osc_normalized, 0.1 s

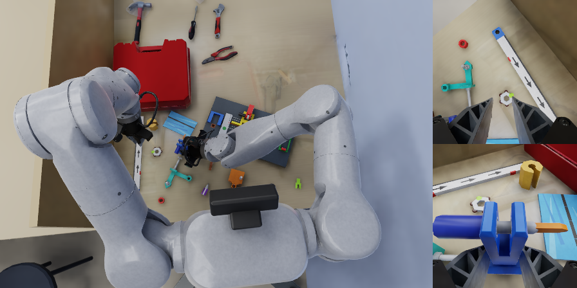R 335 145 49, 34 63 -70, 88 -48 -1, 24. L 329 275 179, -27 5 -96, 58 80 -12, 21. Camera 22 50 1057, 30 -3 -95, -10 -99 0

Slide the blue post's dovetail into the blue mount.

[0.047, -0.098, -0.018, -0.007, 0.003, 0.008, 1.00, 0.000, 0.000, 0.000, 0.000, 0.000, 0.000, 0.49]
